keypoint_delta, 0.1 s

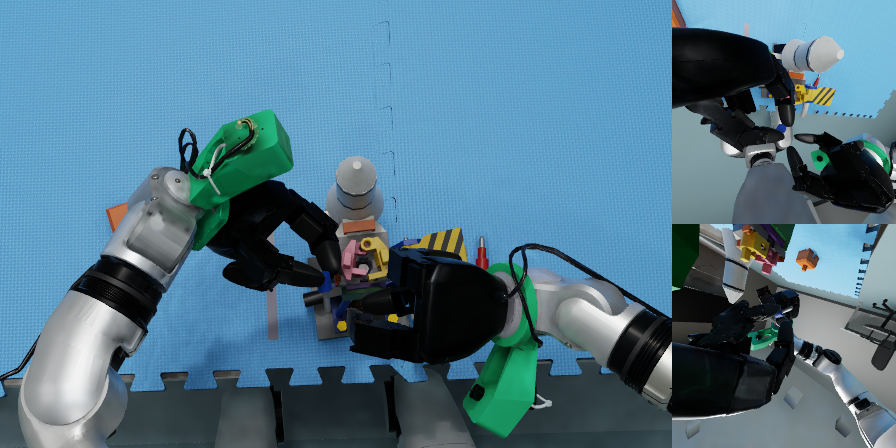R 20 826 172, -77 56 29, -62 -58 -53, 17, tips -2 70 133, -2 95 131, -43 38 56. L -12 827 200, 63 14 -77, -56 -60 -57, 11, tips 11 -79 130, 11 -93 131, -37 -38 67. Camera 1040, 0 96 29, 100 0 0

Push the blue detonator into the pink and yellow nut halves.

R519493509524526493507515499t500500500i500499500m500500500 L500500500506507506493494494t500500500i500500500m500500500
